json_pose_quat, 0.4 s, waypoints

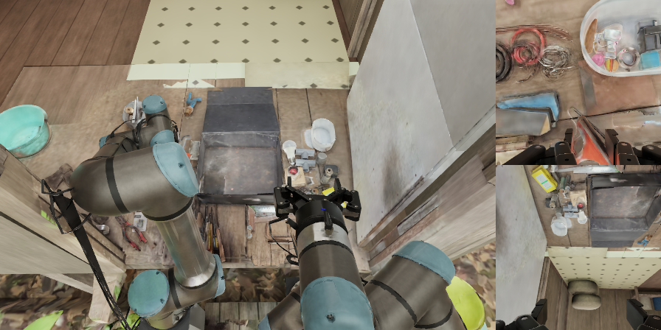R 146 -164 566, 86 -10 -50, 9 100 -5, 87. L 546 273 66, 0 0 -100, 99 -15 0, 39. Camera -145 -39 1086, 54 1 -84, 0 -100 -1
{"right": {"position": [0.146, -0.164, 0.566], "rotation": [0.499, 0.025, 0.865, -0.042], "gripper": 0.087}, "left": {"position": [0.546, 0.273, 0.066], "rotation": [0.000, -0.758, -0.652, 0.002], "gripper": 0.039}}

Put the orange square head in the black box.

{"left": {"position": [0.545, 0.183, 0.156], "rotation": [0.000, -0.758, -0.653, 0.002], "gripper": 0.000}}
